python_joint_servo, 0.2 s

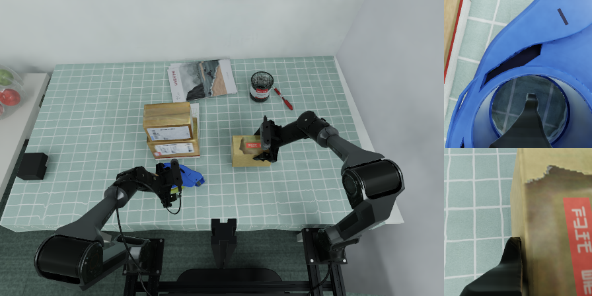R joints 13 95 -57 51 51 -108, 311 -99 101, 10 61 -78, 99 -7 7, 77. L joints -12 71 -28 -28 38 88, 199 187 43, 19 -37 -91, -97 -21 -11, 63. Camera -92 46 891, 46 -3 -89, -5 -100 1
right.servo_j([0.222, 1.651, -1.003, 0.890, 0.890, -1.882])
right.gripper.move(0.077)
left.servo_j([-0.208, 1.237, -0.490, -0.483, 0.657, 1.530])
left.gripper.move(0.063)

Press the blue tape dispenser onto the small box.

right.servo_j([0.313, 1.525, -0.815, 0.945, 0.767, -1.886])
right.gripper.move(0.052)
left.servo_j([-0.203, 1.235, -0.480, -0.492, 0.666, 1.559])
